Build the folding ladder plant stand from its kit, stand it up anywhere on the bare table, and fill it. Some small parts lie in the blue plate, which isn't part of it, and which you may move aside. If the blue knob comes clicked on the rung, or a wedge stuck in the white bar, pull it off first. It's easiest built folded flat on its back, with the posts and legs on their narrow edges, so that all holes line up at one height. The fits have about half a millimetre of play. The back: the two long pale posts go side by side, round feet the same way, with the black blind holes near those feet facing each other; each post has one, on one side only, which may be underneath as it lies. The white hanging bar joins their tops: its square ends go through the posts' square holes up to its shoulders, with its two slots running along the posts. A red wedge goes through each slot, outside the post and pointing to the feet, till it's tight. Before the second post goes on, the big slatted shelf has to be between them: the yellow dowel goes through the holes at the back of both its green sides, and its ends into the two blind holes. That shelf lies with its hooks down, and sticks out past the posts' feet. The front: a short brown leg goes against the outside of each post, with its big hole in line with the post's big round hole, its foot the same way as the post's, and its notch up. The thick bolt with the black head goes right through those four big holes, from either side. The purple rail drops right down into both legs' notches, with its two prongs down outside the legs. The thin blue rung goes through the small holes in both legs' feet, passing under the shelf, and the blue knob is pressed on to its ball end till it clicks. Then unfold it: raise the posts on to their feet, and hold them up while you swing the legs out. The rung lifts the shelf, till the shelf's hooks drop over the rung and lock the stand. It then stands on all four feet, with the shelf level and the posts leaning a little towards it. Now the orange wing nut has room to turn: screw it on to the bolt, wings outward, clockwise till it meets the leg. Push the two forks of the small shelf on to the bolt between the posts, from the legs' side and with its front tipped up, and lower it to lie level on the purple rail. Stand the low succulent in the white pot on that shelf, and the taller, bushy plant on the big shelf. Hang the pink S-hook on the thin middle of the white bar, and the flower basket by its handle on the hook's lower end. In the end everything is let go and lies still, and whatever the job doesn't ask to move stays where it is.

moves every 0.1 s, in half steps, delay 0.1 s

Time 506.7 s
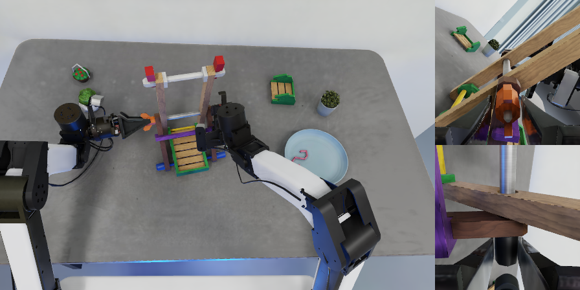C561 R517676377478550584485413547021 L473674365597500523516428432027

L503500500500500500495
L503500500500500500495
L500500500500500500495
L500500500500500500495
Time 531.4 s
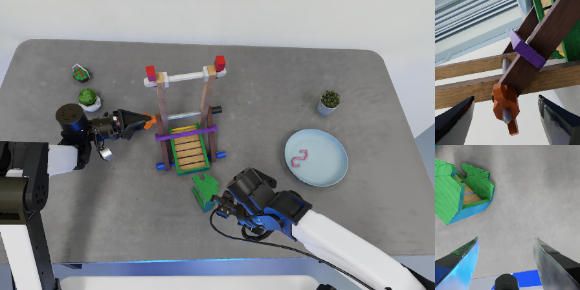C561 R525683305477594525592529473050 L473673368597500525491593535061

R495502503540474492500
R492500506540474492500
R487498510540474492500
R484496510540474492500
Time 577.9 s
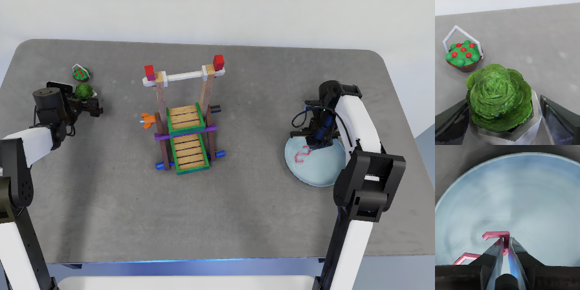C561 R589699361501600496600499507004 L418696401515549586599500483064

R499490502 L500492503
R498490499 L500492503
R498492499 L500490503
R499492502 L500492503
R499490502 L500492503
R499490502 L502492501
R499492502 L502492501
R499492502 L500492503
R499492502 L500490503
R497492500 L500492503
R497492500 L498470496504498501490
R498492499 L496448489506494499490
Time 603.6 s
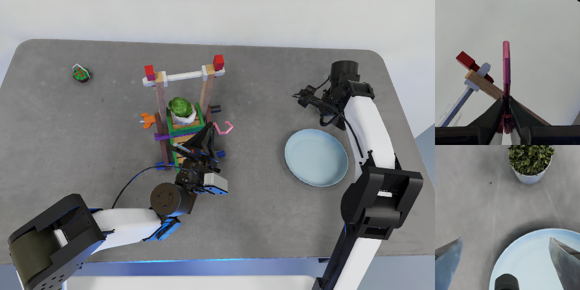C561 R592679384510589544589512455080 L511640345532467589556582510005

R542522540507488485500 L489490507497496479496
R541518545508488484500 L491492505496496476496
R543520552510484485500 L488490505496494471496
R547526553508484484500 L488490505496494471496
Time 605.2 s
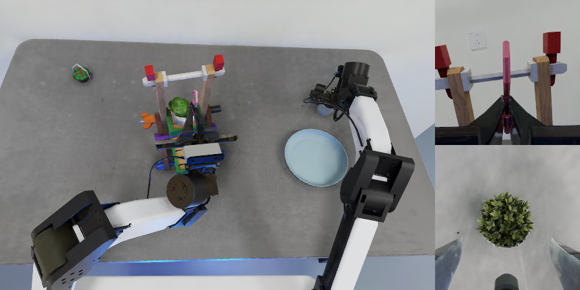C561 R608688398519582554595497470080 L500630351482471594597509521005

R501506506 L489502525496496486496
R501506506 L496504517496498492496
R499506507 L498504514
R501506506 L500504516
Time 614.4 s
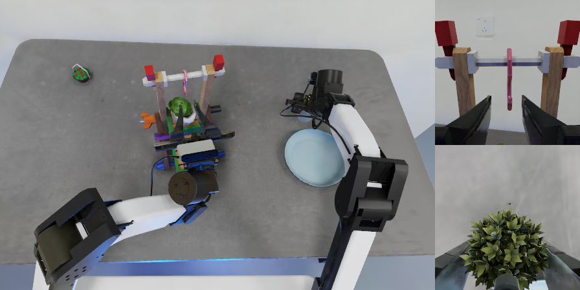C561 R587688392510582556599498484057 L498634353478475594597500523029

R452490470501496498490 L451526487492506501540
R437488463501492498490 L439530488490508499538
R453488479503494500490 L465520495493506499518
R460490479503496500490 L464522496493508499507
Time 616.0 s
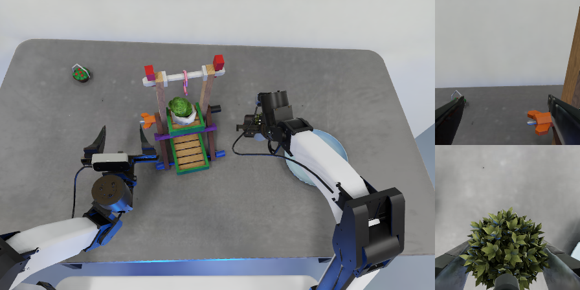C561 R547682370499581558600498504057 L459657350492499600600505508080

R456492468501496498490 L455528522493510499500
R440490463501492498490 L446534528490510499500
R456492471 L466522519494510498500
R462492474498498499490 L469522524494510498500
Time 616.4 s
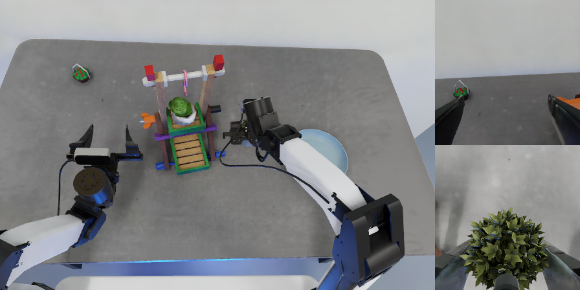C561 R537681364496581558600498510057 L450664354496505600600505503080

R455492470500496497490 L462524533493510499500
R438488461501494498490 L450526541493510499500
R457488474 L468514528496508499500
R462490474501498498490 L473514532496508499500
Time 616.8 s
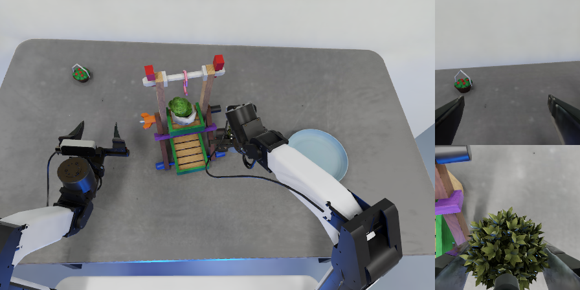C561 R527680358493581558599498514057 L441670360501511599600505499080

R458490470500496497490 L468518544496508499500
R440488463501492498490 L456526552493508499500
R457488474 L472516537494508501500
R461490475501498498490 L474512538496508502500
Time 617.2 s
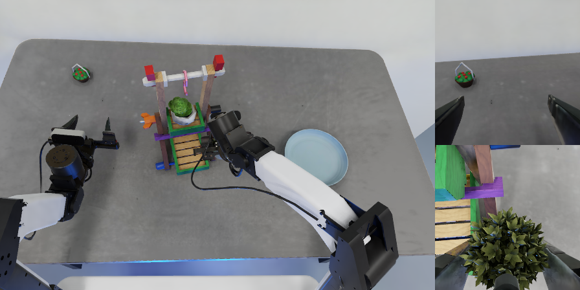C561 R518679352490582557598498519057 L434675368504517599600503495080

R455488473501496498490 L470516548496510502500
R441488464501494498490 L461522556493508502500
R459496474 L475514539496506502500
R466502485500498497490 L478514542496508502500
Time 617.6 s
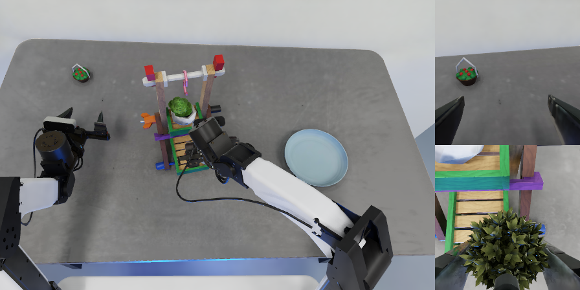C561 R508676346487581557597499524057 L428680376508521597600503491080

R464506490500498497490 L472516552496508502500
R453508487500496497490 L463522560493508502500
R468506489 L478516542494506501500
R485512506 L480516543494506501500
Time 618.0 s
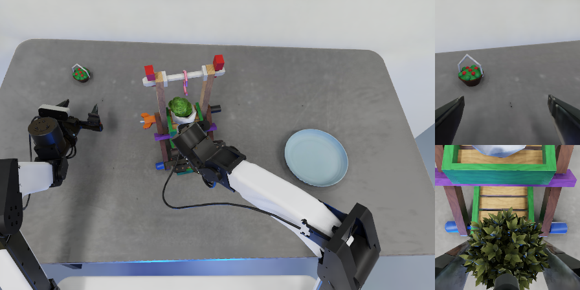C561 R500677343485581556596499528057 L422684386511525596599502488080

R496518520 L476516553496508502500
R498524527 L466522563493508502500
R498516522 L477516543496506502500
R497512519 L481516544496506502500
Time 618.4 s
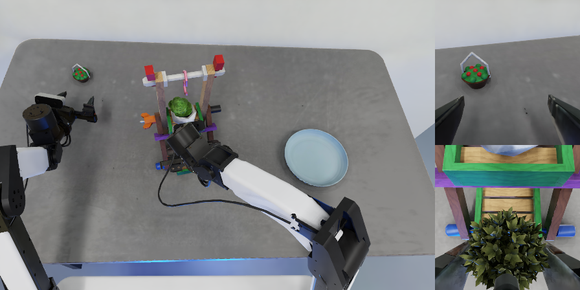C561 R498680345486582556596499527057 L416688395515529595599501484080

R496512520 L478518554496506502500
R496516523 L467522564493506502500
R496514515 L477516543493506502500
R496508507 L484514538493506502500
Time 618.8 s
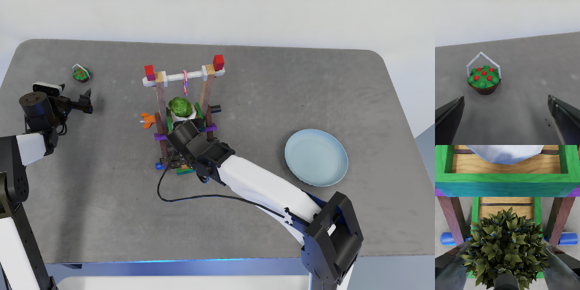C561 R498682349486582556597498526057 L411692405517533593598501482080

R497502503 L487512541496506502500
L482516540496506502500
L484514531
L488508527497504500500
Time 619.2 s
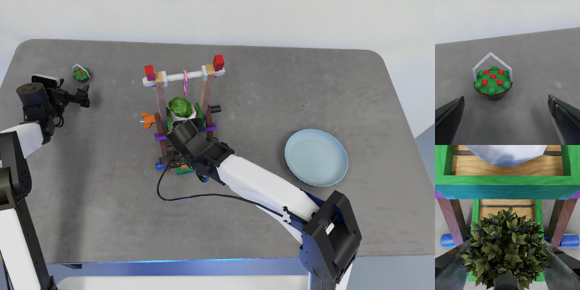C561 R498683349486581556597498526057 L408695412520536591598500479080

L495502519
L496502515
L496504515
L494502516499502502500
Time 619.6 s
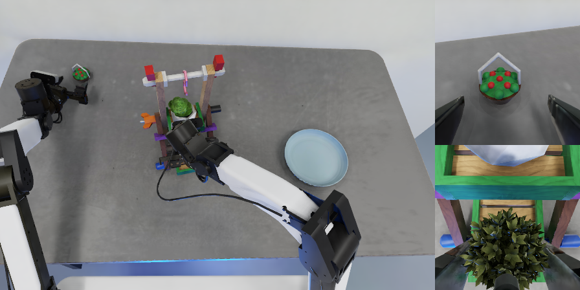C561 R497683349486582556597498526057 L406696416521537591598500478080

L494502516
L494502516
L495504512500504503500
L498502509
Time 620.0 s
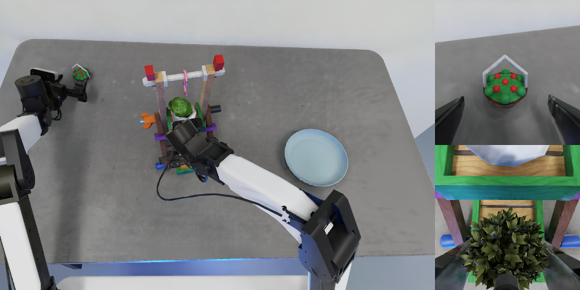C561 R497683349486582556596498526057 L405698418521539590597500477080

L499496504
L500496503
L503496503
L500496503
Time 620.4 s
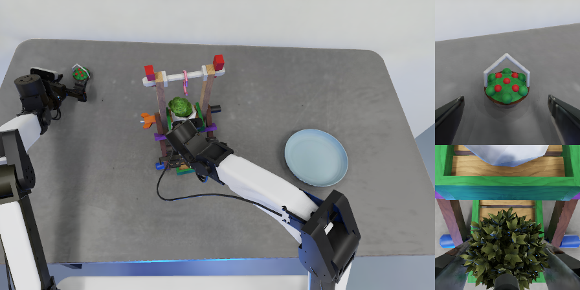C561 R497683349486581556597498526057 L405698419521539590597500477080

L500496503
L500496503
L502496504
L503496503
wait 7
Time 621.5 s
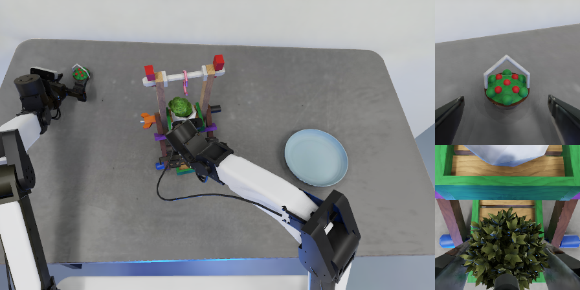C561 R497683349486581556597498526057 L405698419522538590597501476080

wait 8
L501510514
L504520527
L509526533
L507526535
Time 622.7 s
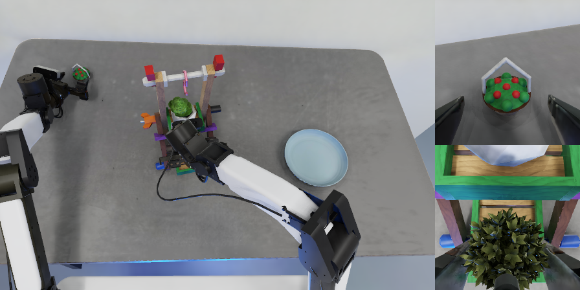C561 R497683349486581556597498526057 L406700422523537590597501475080

L503520531
L501516527
L500512521
L502510520
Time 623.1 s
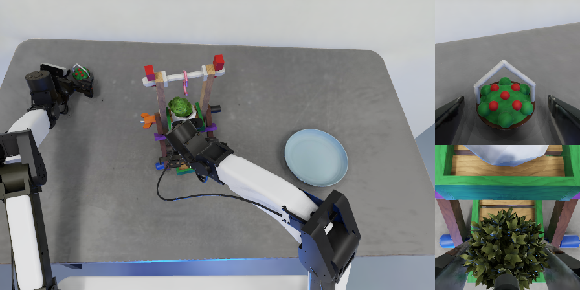C561 R497683349486581556597498526057 L407703428523537590597502475080

L499508510497496497494
L496506505497496497494
L494502501
L494502501
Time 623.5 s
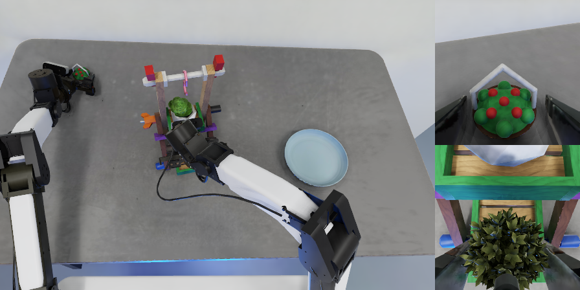C561 R497683349486581556597498526057 L408704430523538590597501475075

L494502501
L494502501
L494502501500498500460
L496502499500498500460
L494502501498498499460
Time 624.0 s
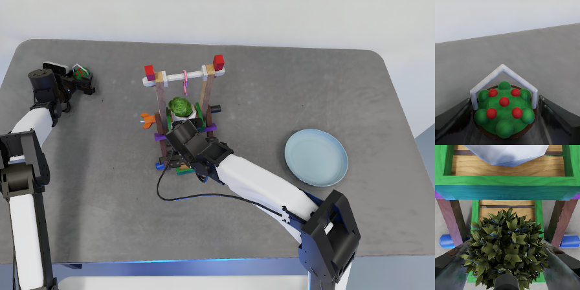C561 R497683349486581556597498526057 L408704430523538590597501475058

L494502501498498499460
L496502499498498499460
L496502499498498499460
L496486499
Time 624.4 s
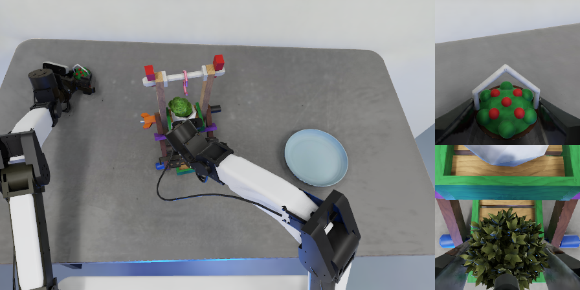C561 R497683349486581556597498526057 L408704430523538590597501475056

L496470499
L496458499
L496452502
L496458502
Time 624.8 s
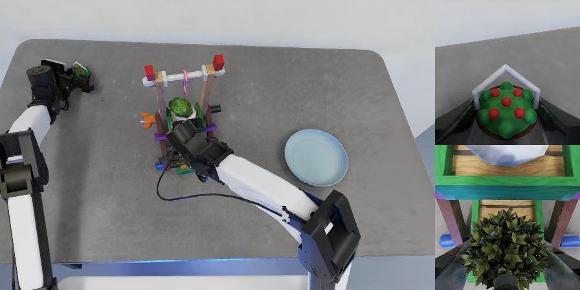C561 R497683349486581556597498526057 L408699429523539589597500475056

L496472502
R503506500500498500490 L496482502
R503514500 L496486502
R503512500 L496486502
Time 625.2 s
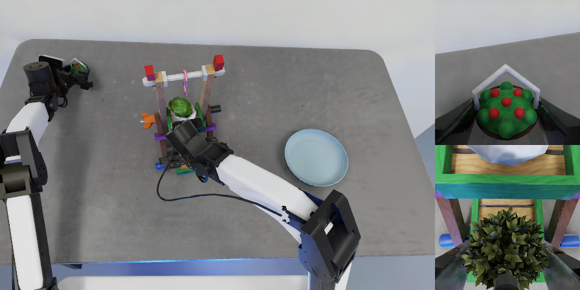C561 R498684349487582556596497527057 L408697429523539589597500475056

R499508502 L496486502
R499512502 L496488502
R500514500 L496494502
R500514500 L496496502
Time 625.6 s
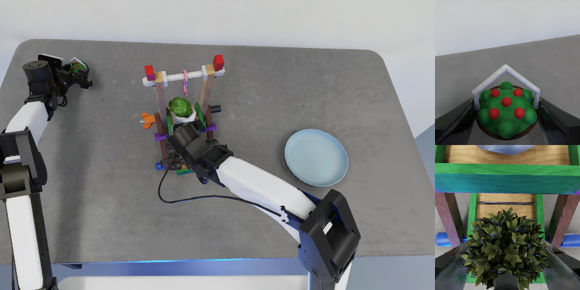C561 R498686349487581556596497527057 L408696429523539589597500475056

R499508502 L496496502
R499504502 L496498499
R500504500500498500514 L496498499
R500504500500498500514 L496498499
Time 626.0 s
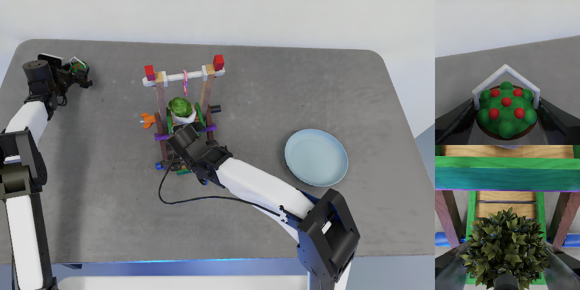C561 R498687349486581557596497527057 L408696430523538590597500475056

R500504500500500500512 L496500499
L496500499
L494500501
R501504498
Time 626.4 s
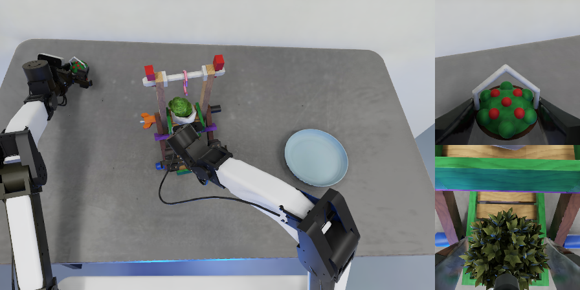C561 R498687349486581557596497527069 L408696430523538590597500476056

L494500501
L497500500
L497498500
L497500500
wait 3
R502486491499500502512 L505494481
R505470481499500502512 L514490462500496500490
R506460474500500500507 L525478445502494501490
R506458474 L532472440504494501490
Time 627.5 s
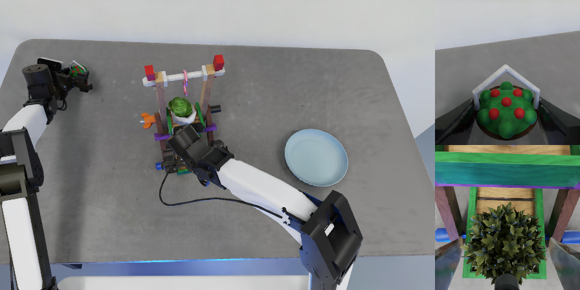C561 R498685347486581556596497528080 L409696424521540589597499477056

R508466478 L533474445504496501490
R508466481 L530476442504494501490
R508466481 L531478438503494500490
R507462480 L534474435503494500490
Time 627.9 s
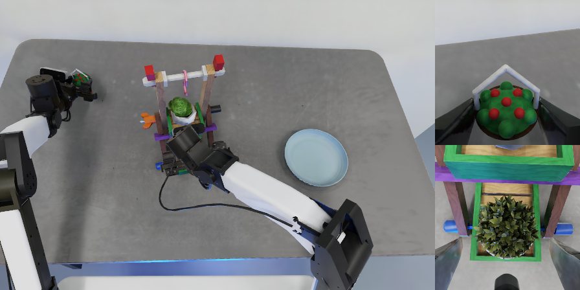C561 R499679343486581556596497528081 L415692412518539590598500481056

R506472487 L521480463
R517478486 L521482463503496500490
R530480483497502500500 L525486445500494500490
R536476478 L537478434500494500490
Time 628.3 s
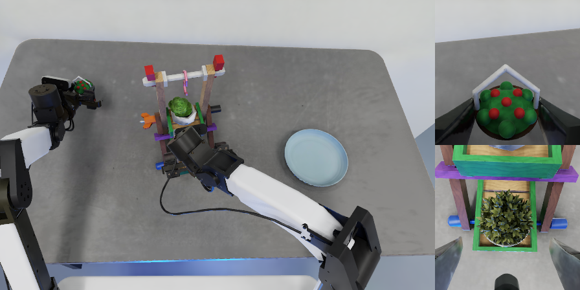C561 R501675340486582556596497528081 L419688403515539591599500484056

R524484486 L524478462
R537490481496500502500 L521482463503496500490
R556494477494500501500 L526486447500494500490
R568488471494500501500 L538478436503494500490
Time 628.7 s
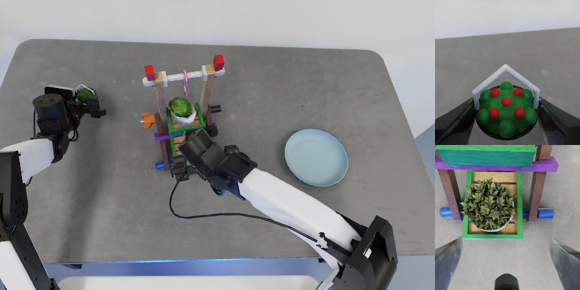C561 R507673337487582555596497527081 L424685393512539591599500487056

R544490482 L526480462
R544492479494498501500 L521482463503494500490
R556494474 L528482448500492500490
R571490471494500501500 L540474437500492500490
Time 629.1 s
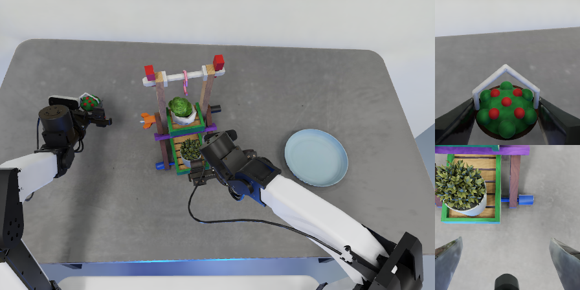C561 R518672333488584553597497526081 L429682384509538592599500490056

R542492481 L528484461
R544494479494498501500 L524488462498494499490
R556494474 L531488450497492500490
R570490470494500501500 L544478441498492499490
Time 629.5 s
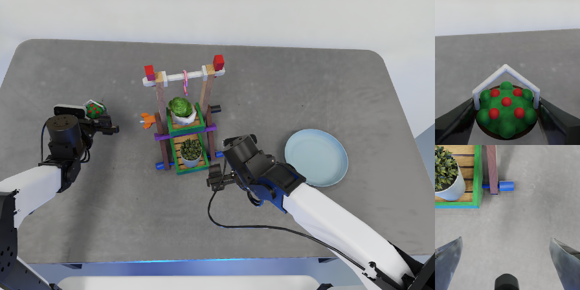C561 R528672330489585551597497525081 L436678375506538592600500493056

R542492478 L526486462
R542494478496498499500 L525488464498494499490
R556494474494498501500 L536486454497492500490
R570492470494500501500 L549476445500492500490
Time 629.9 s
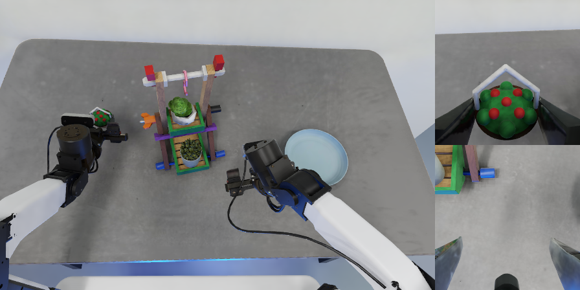C561 R538671326490587549597497525081 L443674367504538592600500496056

R543494476 L528486463499492502490
R541494477494498501500 L527488468497490500490
R553494474 L539482462497490500490
R569492467494498501500 L553472456500490500490
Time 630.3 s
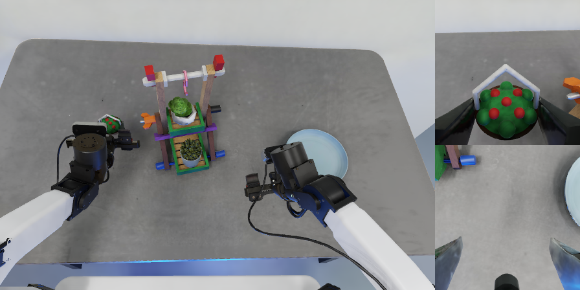C561 R549670322491588547597498523081 L451670360500538592600500500056

R542494475 L529480472500492500490
R532494477494496501500 L532482477500490500490
R541496477 L545474475498488499490
R554492472497498500500 L560466469500490500490
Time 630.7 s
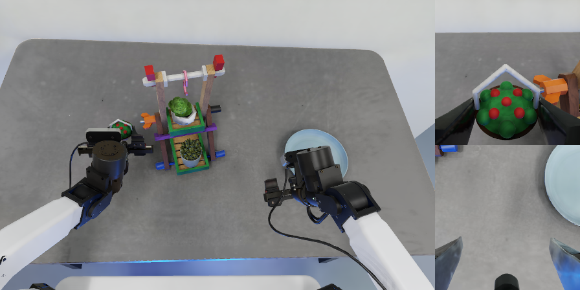C561 R559669319492589544597497523081 L459666354497538592600500504056

R532494480 L531480479499490502490
R516496484 L531482484499490502490
R514496486497496503500 L546476486499488502490
R520494485 L564468483500488500490
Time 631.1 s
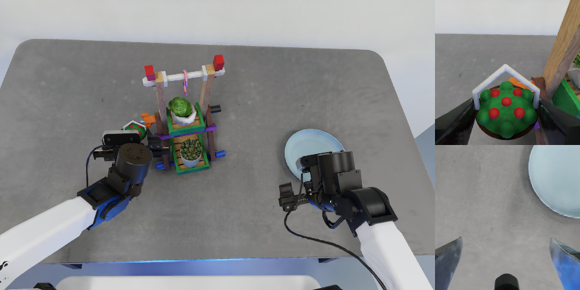C561 R566669316493590543597497523081 L469661351493538592600500508056

R510494488 L534480487500490500490
R501494493 L532482490499490502490
R495494496 L544474495499488502490
R495494496 L563468493500488500490
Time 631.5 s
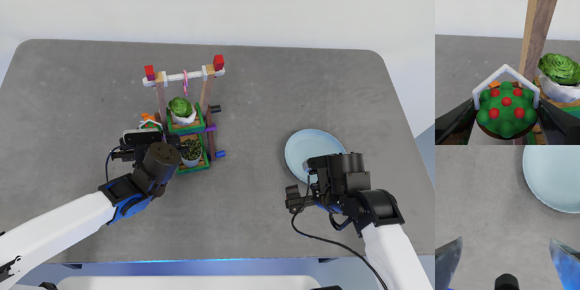C561 R569669315493590542597497523081 L479656349489539592599499513056

R495494496 L535482493499490502490
R495494496 L532482496500490503490
R495494496 L541474501500490503490
R497496497 L552472500500490503490
